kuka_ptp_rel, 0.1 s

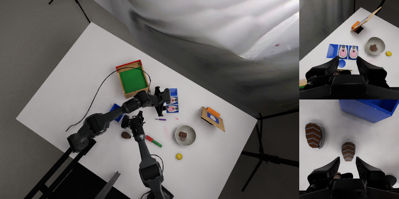R joints 51 130 -102 -1 64 -57, 285 59 42, -1 0 -100, 95 32 -1, 46. L joints -23 128 -123 -16 58 27, 473 -19 213, 37 -47 -80, -78 -62 0, 50. Camera 276 -30 1187, 16 10 -98, 54 -84 0

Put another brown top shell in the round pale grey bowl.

R: PTP_REL {A1 -0.02, A2 -0.02, A3 0.15, A4 -0.01, A5 -0.15, A6 -0.02}
R: GRIP(46.5)
L: GRIP(50.3)
